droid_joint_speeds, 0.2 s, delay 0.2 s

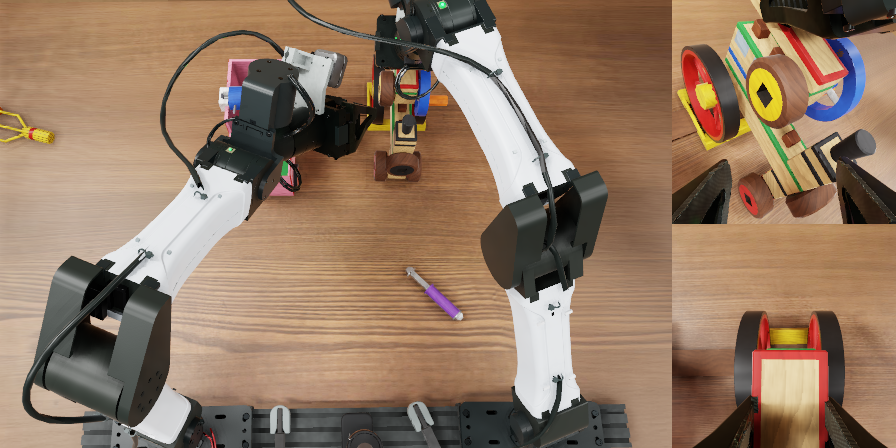R joints 21 131 133 -63 10 20, 527 -84 196, 50 -1 -87, -4 -100 -1, 31. L joints -23 100 66 1 25 -16, 427 -6 195, 54 -69 -49, -52 -72 46, 53. Camera 20 23 905, 32 0 -95, -2 -100 -1

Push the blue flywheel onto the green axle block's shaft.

[0.00, -0.01, -0.04, 0.02, 0.00, 0.00, 1.00, 0.00, 0.00, 0.00, 0.00, 0.00, 0.00, 0.42]
